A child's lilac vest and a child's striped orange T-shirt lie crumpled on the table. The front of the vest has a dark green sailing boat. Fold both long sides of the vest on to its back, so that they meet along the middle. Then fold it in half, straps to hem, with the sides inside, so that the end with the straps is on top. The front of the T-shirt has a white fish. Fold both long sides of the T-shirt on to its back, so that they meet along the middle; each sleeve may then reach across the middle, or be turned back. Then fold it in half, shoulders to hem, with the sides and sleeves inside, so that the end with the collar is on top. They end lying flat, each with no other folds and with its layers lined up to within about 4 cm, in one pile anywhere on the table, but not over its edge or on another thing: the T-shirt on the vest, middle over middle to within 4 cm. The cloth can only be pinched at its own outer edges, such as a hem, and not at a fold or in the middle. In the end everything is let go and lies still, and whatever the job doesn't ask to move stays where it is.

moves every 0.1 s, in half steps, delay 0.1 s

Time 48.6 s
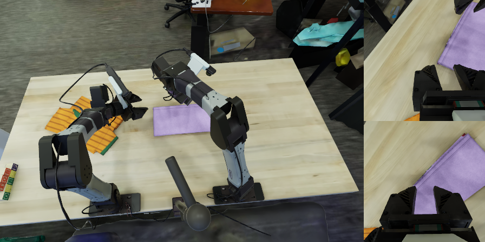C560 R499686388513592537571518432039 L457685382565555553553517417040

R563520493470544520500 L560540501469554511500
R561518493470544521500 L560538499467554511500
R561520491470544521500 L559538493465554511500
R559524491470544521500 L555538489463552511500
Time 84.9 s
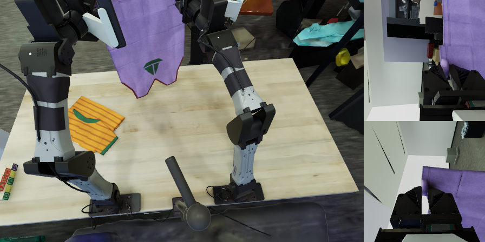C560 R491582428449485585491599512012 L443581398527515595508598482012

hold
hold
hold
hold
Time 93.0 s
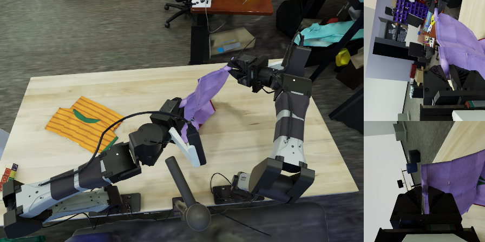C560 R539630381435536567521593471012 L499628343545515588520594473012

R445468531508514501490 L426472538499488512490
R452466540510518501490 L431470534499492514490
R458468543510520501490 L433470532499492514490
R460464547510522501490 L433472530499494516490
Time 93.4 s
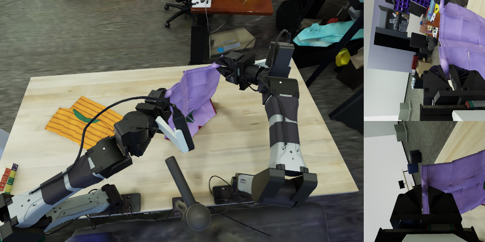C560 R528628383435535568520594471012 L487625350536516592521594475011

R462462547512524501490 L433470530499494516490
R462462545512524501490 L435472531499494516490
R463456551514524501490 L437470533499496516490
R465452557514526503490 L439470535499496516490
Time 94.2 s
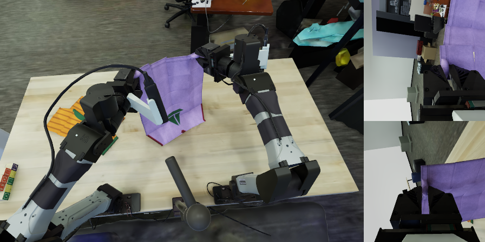C560 R511623392443533575515594470012 L463617364522519596516596477012

R467436583520516504490 L473474556497512506490
R468438586520514504490 L477470558497514506490
R470436586520514506490 L479468560500514504490
R468438586520512506490 L479466562500514504490
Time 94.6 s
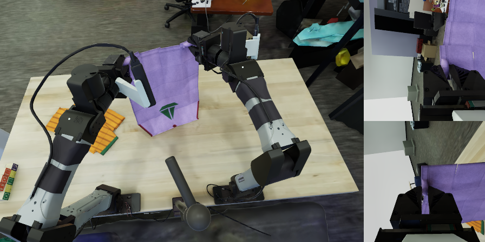C560 R504619402446530578513595472012 L455613375521521596515596476012

R467438581520512506490 L481466561500514504490
R467436577520510506490 L481464557500514504490
R477446558518510504490 L491474537500512504490
R479444554514508503490 L491476531486510497490
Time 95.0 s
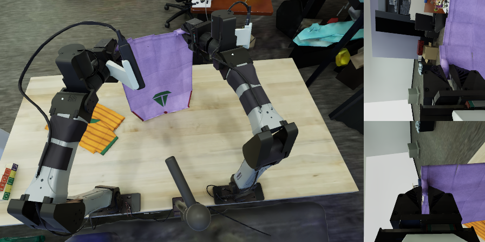C560 R499614412447526581511596476012 L449608386524520595514596476012

R477438556512508503490 L487470535473508490490
R475432556512508503490 L483462537462506481490
R476446546506506501490 L484476527452504476490
R485476531500506498490 L495512506456506480490
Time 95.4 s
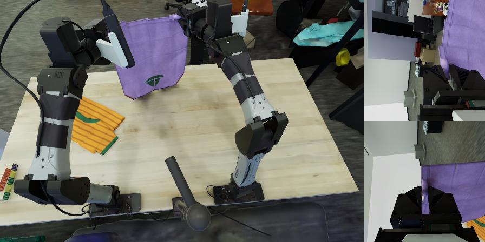C560 R495604420447520583508598482012 L446598394527524593518594471012

R492496521498506498490 L505542490461506487490
R497514514496506498490 L508560483468504493490
R497512514498506498490 L505546488478504496490
R495506516502506498490 L502528496486502497490
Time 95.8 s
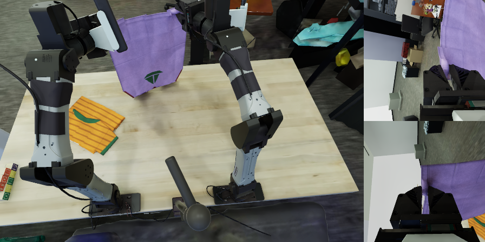C560 R495602421447521582508598481012 L445598394530534589523588459012

R495502516502506498490 L502520498490502497490
R495500514502506498490 L502516500492502497490
R499496510 L500508502
R502490504
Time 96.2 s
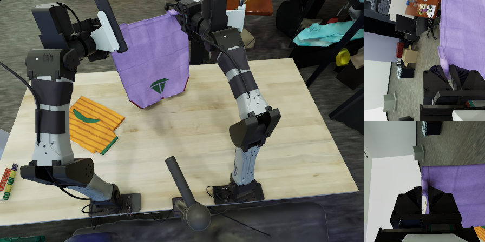C560 R494604423449522583509597480012 L446601393531538587524586454012

R504488500 L498494500
R502488498 L500494500
R500496498 L500496500
L500496500
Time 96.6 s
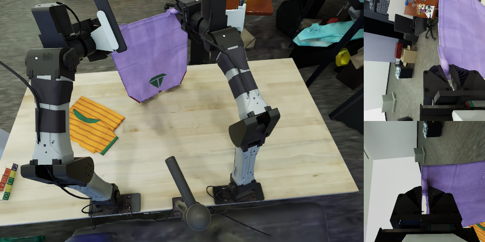C560 R494603423450521584509598481012 L446601393532539587524585453012

L500496500
L500496500
L500496500
L500496500
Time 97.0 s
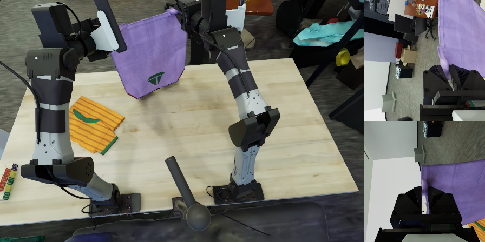C560 R494603423450521584509598481012 L446601393532539587524585453012

L500496500
L498496500
L500496500
hold
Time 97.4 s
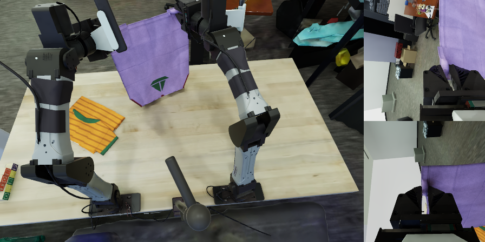C560 R494603423450521584509598481012 L446601393532539587524585453012

L500496500
hold
hold
hold
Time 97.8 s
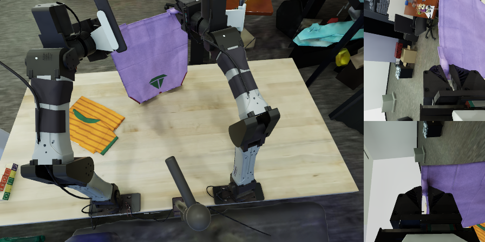C560 R494603423450521584509598481012 L446601393532539587524585453012

hold
hold
R500494498
R500494498
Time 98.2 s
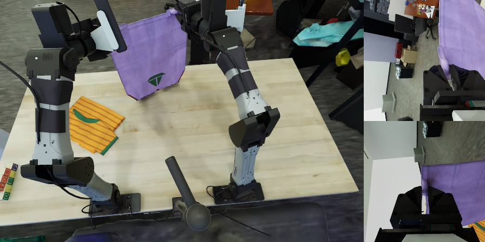C560 R494603423450521584509598481012 L446601393532538587524585454012

R498496498
R500494498
R500496498
R500496498
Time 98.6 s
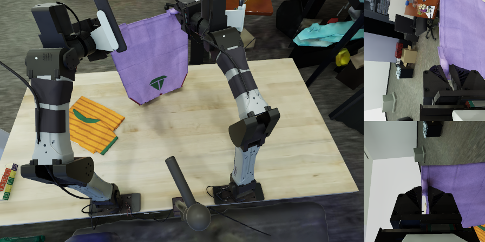C560 R494603423450521584509598481012 L446601393532538587524585454012

R500496498
R500496498
R500496498
R500496500
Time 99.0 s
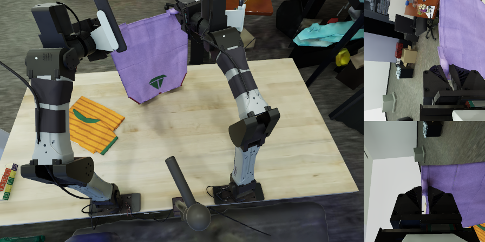C560 R494603423450521584509598481012 L446601393532538587524585454012

R500496498
R500496500
R500496500
R500496500
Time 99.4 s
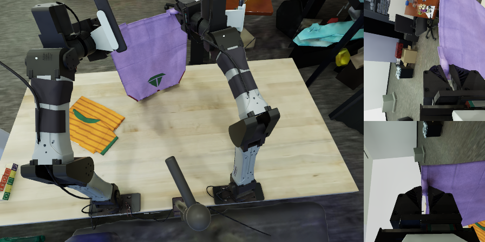C560 R494603423450521584509598481012 L446601393532538587524585454012

R500496498
R500496500
R500496500
hold
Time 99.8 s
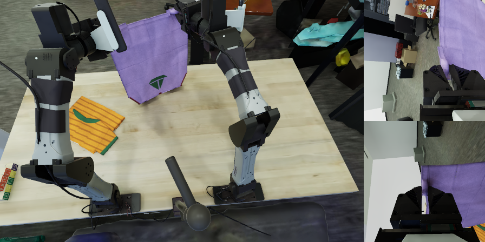C560 R494603423450521584509598481012 L446601393532538587524585454012

R500496500
hold
hold
hold
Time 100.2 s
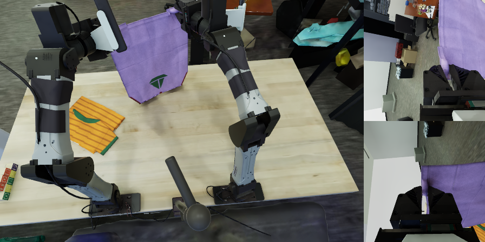C560 R494602423450521584509598481012 L446601393532538587524585454012

R500504500
R500504500
R500504500
R500504500
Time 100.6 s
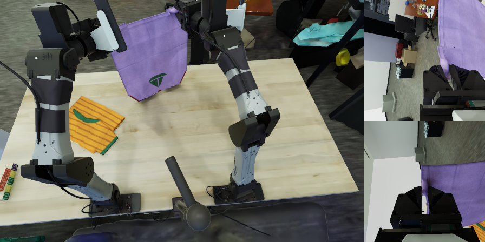C560 R494602423450521584509598481012 L446601393532538587524585454012

R500504500
R500504500
R500504500
R500504500
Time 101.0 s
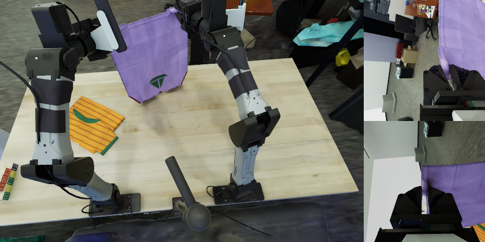C560 R494602423450521584509598481012 L446601393532538587524585454012

R500504500
R500504500
R500504500
R500504500
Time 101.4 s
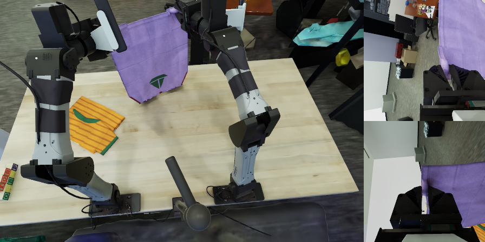C560 R494602423450521584509598481012 L446601393532538587524585454012

R502504500
R502504500
R500504500
R502504502
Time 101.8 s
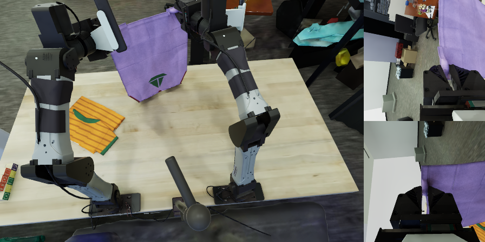C560 R494602423450521584509598481012 L446601393532538587524585454012

R502504500
R500504500
R502504500
R502504500
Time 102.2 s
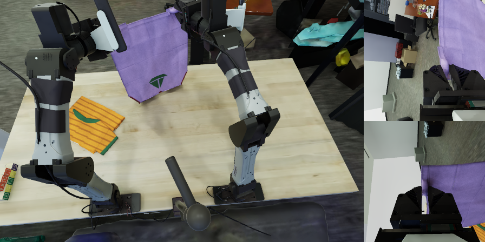C560 R494602423450521584509598481012 L446601393532538587524585454012

hold
hold
hold
hold
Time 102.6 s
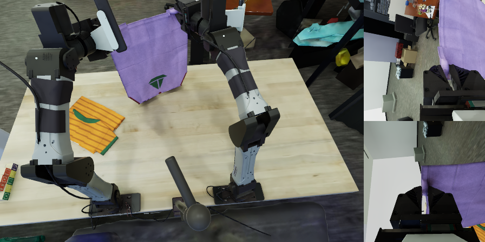C560 R494603423450521584509598481012 L446601393532538587524585454012

hold
hold
hold
R514510477 L512516479504500502490
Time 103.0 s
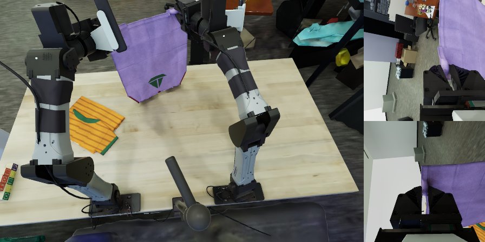C560 R494603423450521584509598481012 L446601393532538587524585454012

R526526456498498500490 L524532456506500505490
R535532439 L531548440507498507490
R526500456506498501490 L530528458510500505490
R527498462510498501490 L525530470514498505490
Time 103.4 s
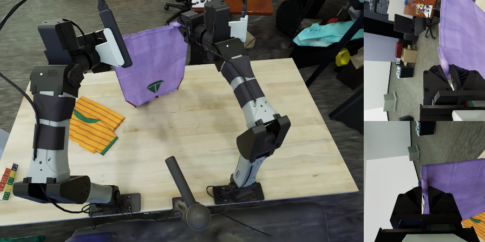C560 R497611414450527582511596475012 L449606384531538587522586455012

R527510464508498501490 L522544476512496505490
R532542455500498498490 L529570464509496507490
R525528470 L524548476508498505490
R523522468502498498490 L520538474510496505490
